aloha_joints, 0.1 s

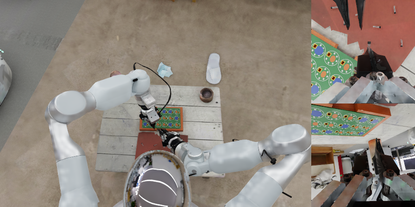R joints 35 48 -104 127 -82 -19 -43, 439 2 427, 67 50 -55, -51 85 15, 12. L joints -43 -71 97 -72 -38 -22 68, 459 36 405, -32 -22 -92, -53 85 -2, 2. Camera -29 -4 1602, 46 3 -89, 5 -100 -1
[-0.759, -1.235, 1.693, -1.260, -0.660, -0.383, 1.182, 0.02, 0.603, 0.840, -1.815, 2.213, -1.436, -0.335, -0.746, 0.13]

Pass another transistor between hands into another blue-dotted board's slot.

[-0.732, -1.205, 1.674, -1.221, -0.759, -0.332, 1.204, 0.00, 0.604, 0.823, -1.863, 2.180, -1.601, -0.301, -0.684, 0.14]
